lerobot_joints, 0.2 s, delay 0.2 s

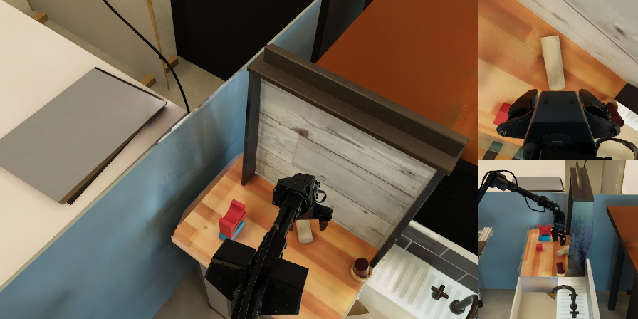R joints 15 36 -4 -8 53 -15, 401 83 81, 10 -12 -99, 56 -82 16, 55. Camera 35 -24 843, 44 34 -83, 60 -80 0
{"j1.pos": 15.4, "j2.pos": 36.2, "j3.pos": -4.2, "j4.pos": -8.3, "j5.pos": 52.8, "j6.pos": -14.8, "grip.pos": 98}

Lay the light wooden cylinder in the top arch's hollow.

{"j1.pos": 11.8, "j2.pos": 41.0, "j3.pos": -7.9, "j4.pos": -0.8, "j5.pos": 54.1, "j6.pos": -27.1, "grip.pos": 100}
